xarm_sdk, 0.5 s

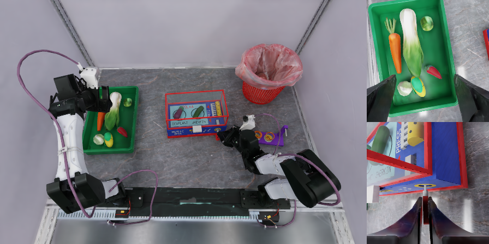R 282 -136 64, 84 40 -37, 6 -74 -67, 7. L 326 364 258, 76 -9 -65, -13 -99 0, 81. Camera -159 7 949, 49 3 -87, 1 -100 -3
right.set_servo_cartesian([281.6, -136.2, 63.8, -118.8, -40.1, -45.0])
right.set_gripper_position(72)
left.set_servo_cartesian([325.7, 363.6, 258.0, -179.7, -49.8, -7.6])
left.set_gripper_position(843)

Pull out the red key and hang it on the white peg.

right.set_servo_cartesian([285.3, -132.2, 64.9, -150.5, -56.7, -21.2])
right.set_gripper_position(0)
left.set_servo_cartesian([325.7, 363.5, 258.0, -179.7, -49.8, -7.5])
